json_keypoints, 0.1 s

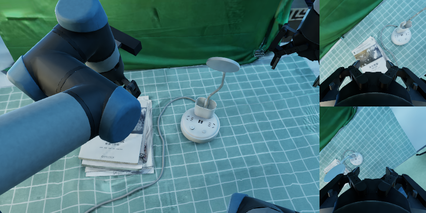R 329 -304 343, 1 0 -100, -66 -75 0, 85. L 423 101 225, 21 -9 -97, -65 -76 -6, 85. Camera -12 38 734, 59 -7 -81, -11 -99 0
{"right": {"points": [328.4, -303.2, 462.6, 364.3, -264.4, 342.8, 294.5, -342.8, 342.4]}, "left": {"points": [397.9, 112.6, 342.2, 388.7, 61.3, 222.0, 456.6, 141.1, 228.7]}}

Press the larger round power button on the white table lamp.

{"right": {"points": [328.4, -303.2, 462.4, 364.2, -264.3, 342.6, 294.5, -342.7, 342.2]}, "left": {"points": [384.7, 55.7, 296.6, 382.2, -2.2, 179.1, 449.1, 78.5, 184.8]}}
